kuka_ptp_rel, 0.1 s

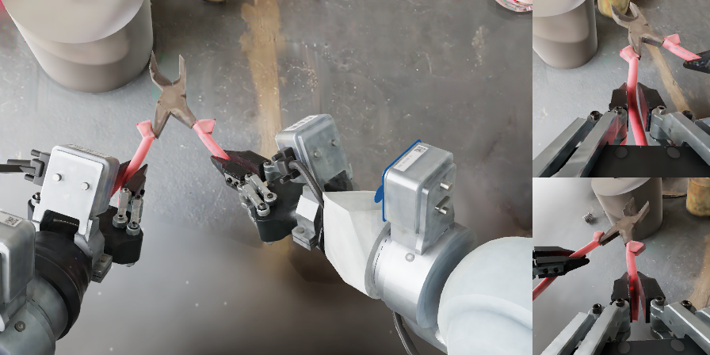R joints -21 51 -62 94 70 -12 8, 407 55 175, 34 66 -67, 73 -64 -25, 10. L joints 75 -50 9 -112 -55 18 -37, 379 132 170, 67 -17 -72, -9 -98 15, 12. Camera 286 73 689, 21 -12 -97, 20 -97 16

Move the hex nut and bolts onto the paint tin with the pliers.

R: PTP_REL {A1 -3.50, A2 0.45, A3 -0.25, A4 -1.47, A5 -0.75, A6 4.08, A7 2.87}
R: GRIP(0.0)
L: PTP_REL {A1 -0.26, A2 -1.79, A3 1.49, A4 3.95, A5 2.88, A6 -1.62, A7 2.60}
L: GRIP(0.0)
